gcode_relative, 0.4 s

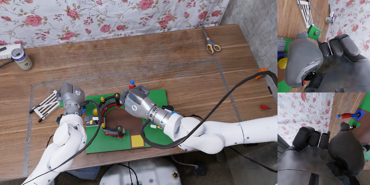R 491 -16 267, 83 -21 -51, -45 -80 -40, 51, tips -73 -135 226, -70 -198 229, -24 -140 128, -9 -151 127, 10 -155 115. L 542 267 195, 24 66 -72, 96 -7 25, 37, tips -69 150 209, -69 198 210, -31 151 116, -11 156 108, 6 158 101. Camera 112 38 1037, 45 -8 -89, -17 -98 0

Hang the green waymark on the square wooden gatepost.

T1 G91 G1 X16.0 Y9.6 Z84.0 A-0.3 B-14.8 C20.6 S56.8
T1 M100 (thumb) -0.5 1.2 0.0
T1 M100 (index) -0.6 -1.7 0.1
T2 G91 G1 X27.9 Y-50.9 Z68.3 A28.9 B-8.3 C-8.9 S0.0
